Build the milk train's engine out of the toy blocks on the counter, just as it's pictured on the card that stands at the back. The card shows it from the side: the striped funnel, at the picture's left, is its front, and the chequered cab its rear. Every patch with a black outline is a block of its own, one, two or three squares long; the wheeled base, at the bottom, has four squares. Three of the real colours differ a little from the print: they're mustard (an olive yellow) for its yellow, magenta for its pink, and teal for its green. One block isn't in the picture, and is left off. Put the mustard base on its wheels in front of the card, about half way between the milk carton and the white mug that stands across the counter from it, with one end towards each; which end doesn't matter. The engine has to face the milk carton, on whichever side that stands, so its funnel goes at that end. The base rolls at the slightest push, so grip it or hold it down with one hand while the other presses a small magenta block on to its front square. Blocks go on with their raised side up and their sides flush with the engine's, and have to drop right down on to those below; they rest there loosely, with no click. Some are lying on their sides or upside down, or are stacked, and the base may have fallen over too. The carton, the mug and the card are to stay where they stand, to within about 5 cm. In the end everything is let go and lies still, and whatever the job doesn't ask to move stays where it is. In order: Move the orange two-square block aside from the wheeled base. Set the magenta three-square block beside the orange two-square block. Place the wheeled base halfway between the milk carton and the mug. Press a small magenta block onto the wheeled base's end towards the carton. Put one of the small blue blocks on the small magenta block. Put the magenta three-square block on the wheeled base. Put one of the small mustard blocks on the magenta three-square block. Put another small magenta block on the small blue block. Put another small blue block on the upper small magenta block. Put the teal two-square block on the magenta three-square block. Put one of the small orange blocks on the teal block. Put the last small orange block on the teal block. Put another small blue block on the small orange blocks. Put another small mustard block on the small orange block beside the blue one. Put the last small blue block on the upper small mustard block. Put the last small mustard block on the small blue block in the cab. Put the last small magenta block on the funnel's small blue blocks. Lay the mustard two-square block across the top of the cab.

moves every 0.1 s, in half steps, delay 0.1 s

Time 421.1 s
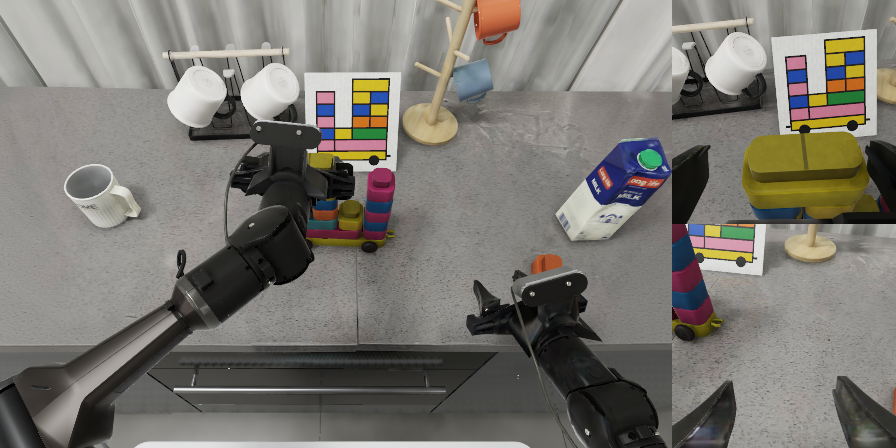C557 R562643320482544588598498521064 L486618353504546589600503494090

L443516465489514503500
L442526467489516503500
L445524464492518500470
L448524459492520498470
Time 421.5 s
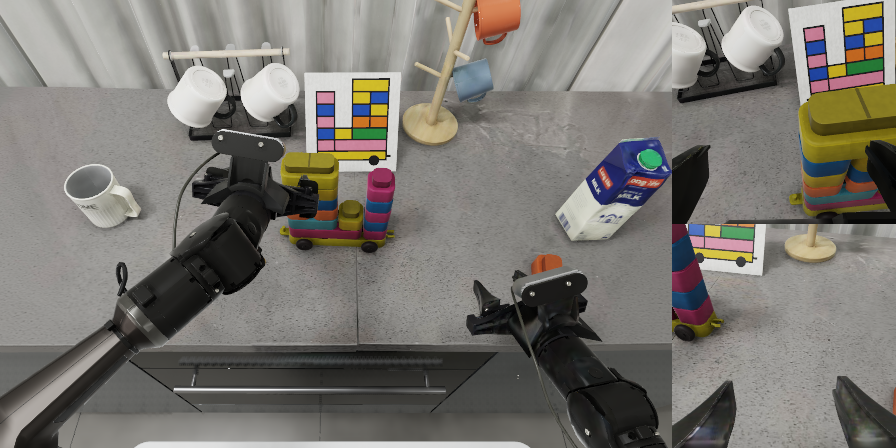C557 R562643320482544588598498521064 L474623348505553585599507489077

L455522458495518495483
L459524457498518493500
L462526454500516492500
L465524457502516490500
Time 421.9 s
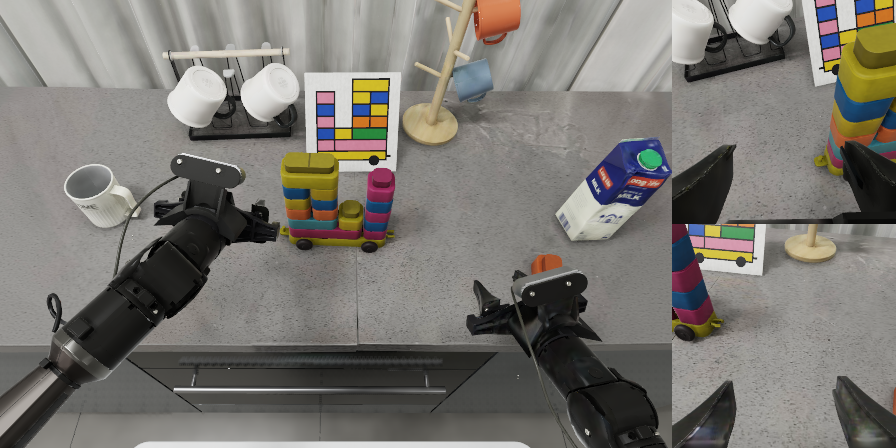C557 R562643320482544588598498521064 L463629340511557582598507482061

L468524455505514489500
L468526455507512487500
L469526457508510485500
L471526460510506486500
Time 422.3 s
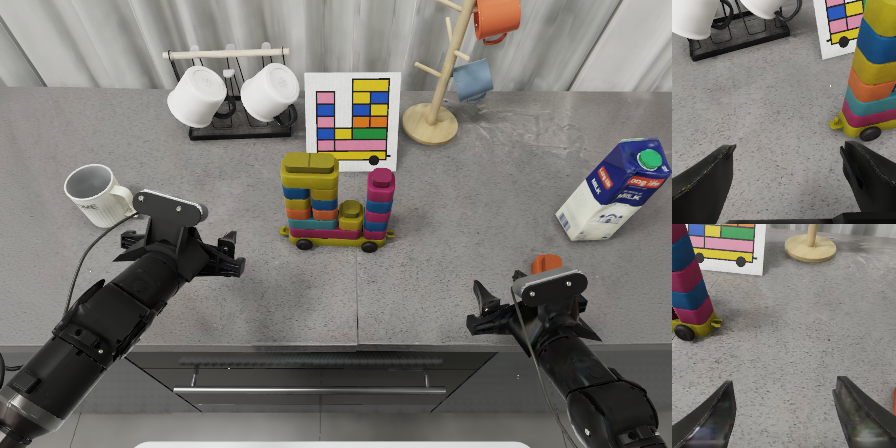C557 R562643320482544588598498521064 L453635330514557581597507478061

L474524463514504487500
L478522470514500487500
L488512483512500486500
L496508491510500486500
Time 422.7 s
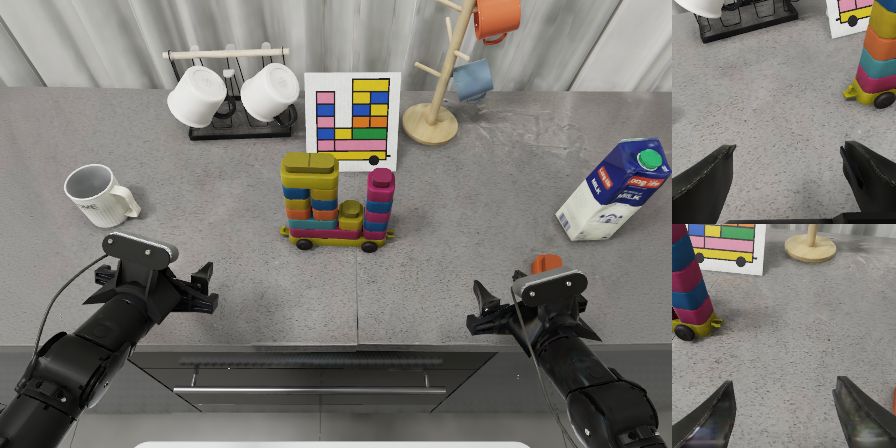C557 R562643320482544588598498521064 L445642322514554583597507479061

L499504496510500486500
L500502498510498486500
L502500500510498486500
L505498505510498486500
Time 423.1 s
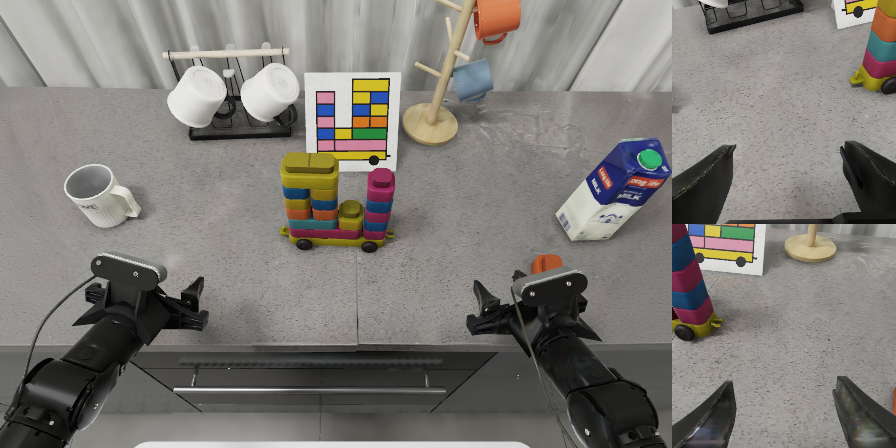C557 R562643320482544588598498521064 L442645319514553584598507479061

L506496508509498488500
L506494508507498487500
L506494508508498485500
L504494509507498487500
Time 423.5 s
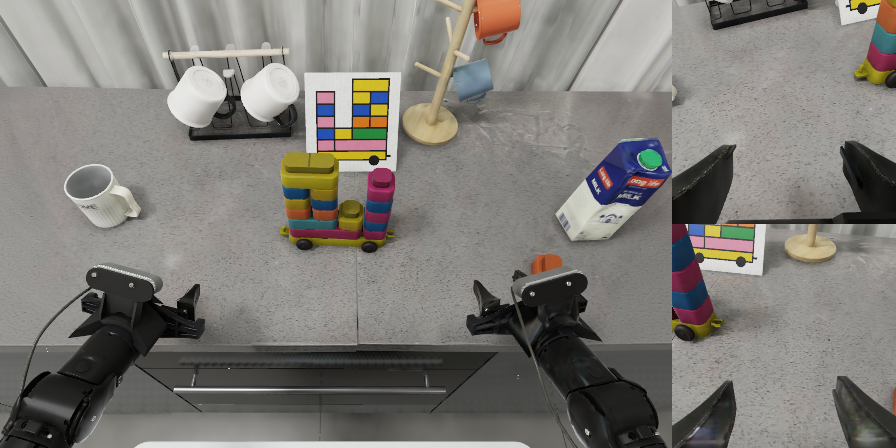C557 R562643320482544588598498521064 L441647317513552585598507481061

L507492512507500487500
L513488515508500485500
L514484518508500485500
L514484518508498485500
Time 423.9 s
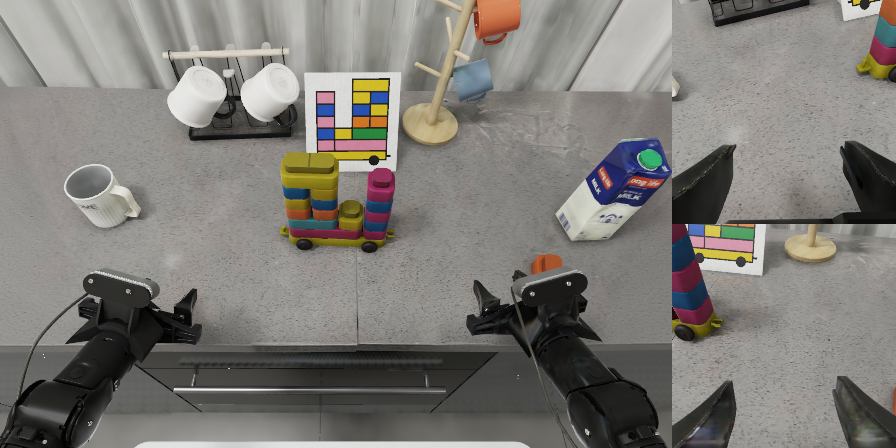C557 R562643320482544588598498521064 L440648316513552585598507480061

L512484517507498487500
L512484517508498485500
L510488517507500489500
L509494513504500493500
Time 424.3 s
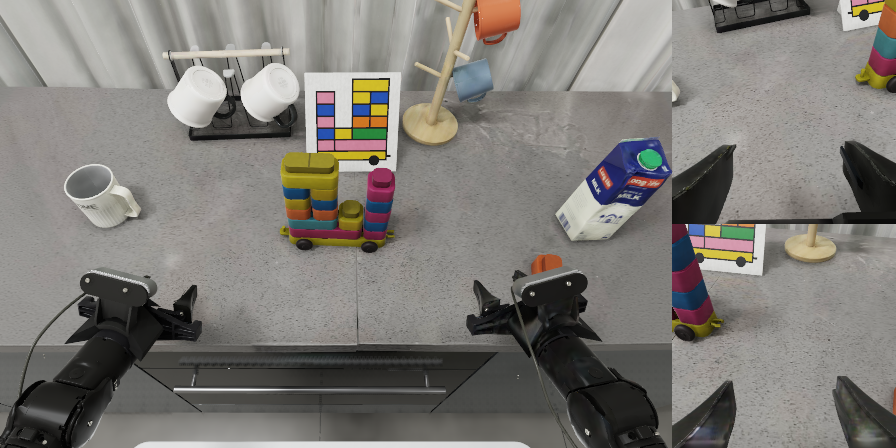C557 R562643320482544588598498521064 L441645317515548587598503481061

L506498508
L503500505
hold
hold
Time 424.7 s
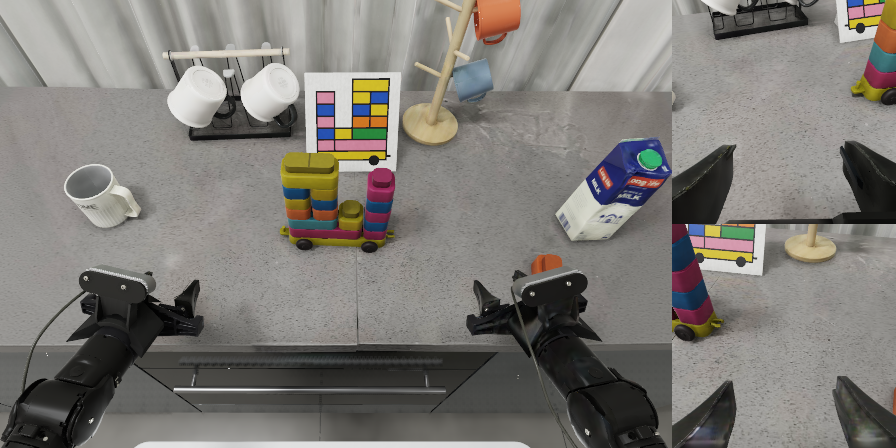C557 R562643320482544588598498521064 L441645318515547587598501482061

hold
hold
hold
hold
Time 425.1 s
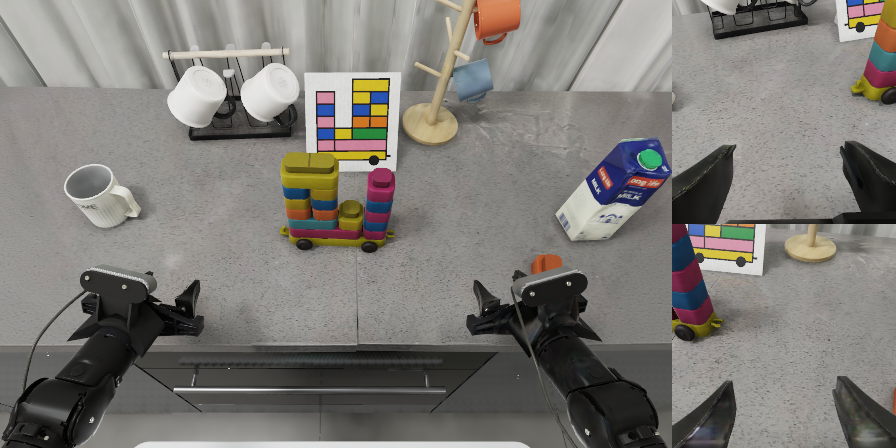C557 R562643320482544588598498521064 L442645318515547587598502482061

hold
hold
hold
hold
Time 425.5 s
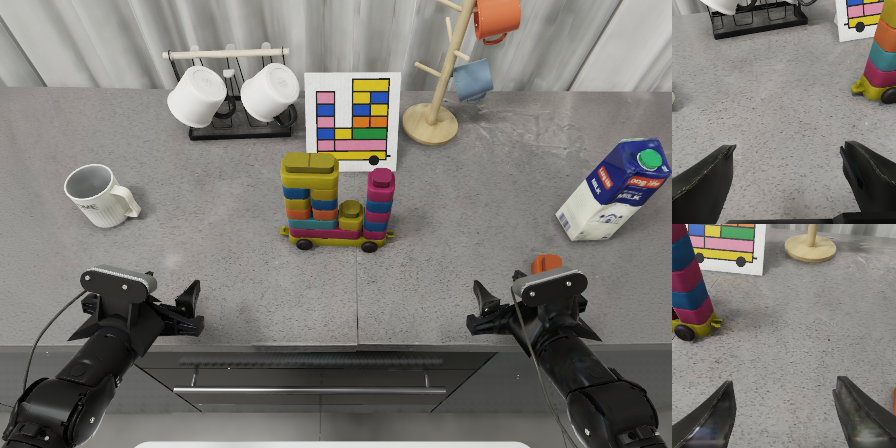C557 R562643320482544588598498521064 L442645318515547587598502482061

hold
hold
hold
hold
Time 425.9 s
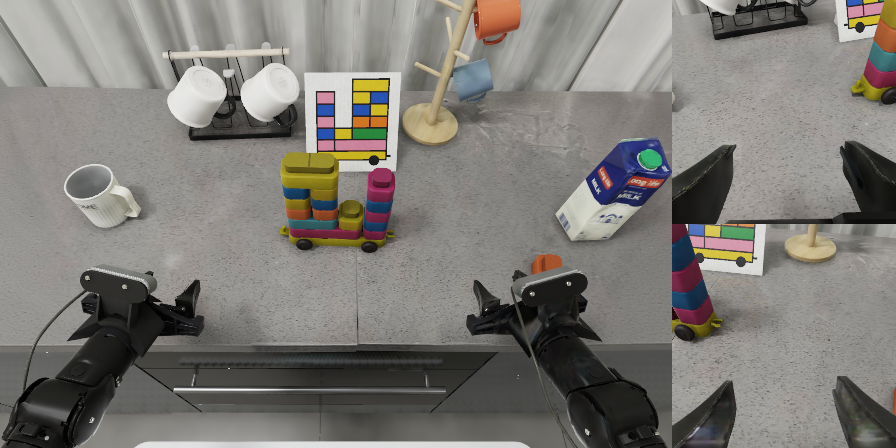C557 R562643320482544588598498521064 L442645318515547587598502482061

hold
hold
hold
hold
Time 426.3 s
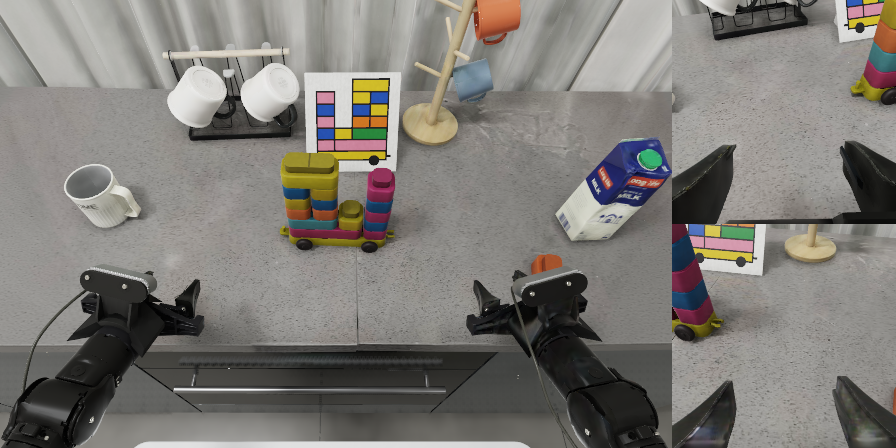C557 R562643320482544588598498521064 L442645318515547587598502482061

done
